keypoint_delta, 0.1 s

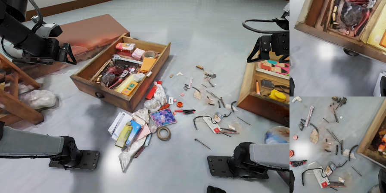R 387 247 333, 1 88 47, 100 2 -7, 98. L -330 256 380, 5 90 43, 100 -1 -9, 98. Camera 555, -4 79 61, 100 5 0

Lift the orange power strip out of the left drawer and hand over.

L556520526501507475503504495
